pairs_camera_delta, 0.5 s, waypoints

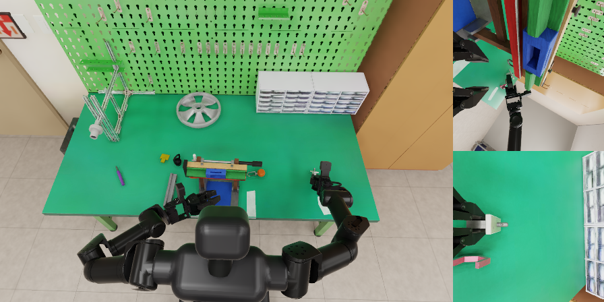R 496 145 1563, 4 -23 97, 100 7 -3, 12. L -49 211 1309, 89 -33 33, 45 41 -80, 39. Camera 1428, 0 -54 -84

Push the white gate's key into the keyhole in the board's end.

R: position x=-1 y=-3 z=-8 grip=-12 | L: position x=+0 y=+0 z=+0 rotation rx=-0.1 ry=+0.1 rz=+0.0 grip=+1
